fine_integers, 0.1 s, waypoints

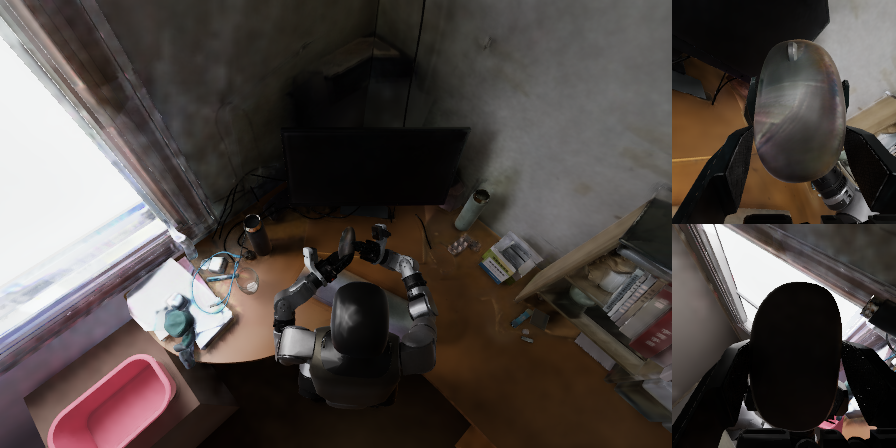R 303 36 238, 5 84 54, 46 46 -76, 62. L 275 44 223, 73 -68 5, -45 -43 78, 63. Camera -135 50 1164, 47 3 -88, 9 -100 2
30336,3650,23803,-9967,-1894,-4598,6215,27462,4379,22329,16411,1227,11659,6260

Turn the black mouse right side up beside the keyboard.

30336,3650,23803,-10096,-1976,-4574,8206,27475,4342,22419,16329,1099,11700,5040
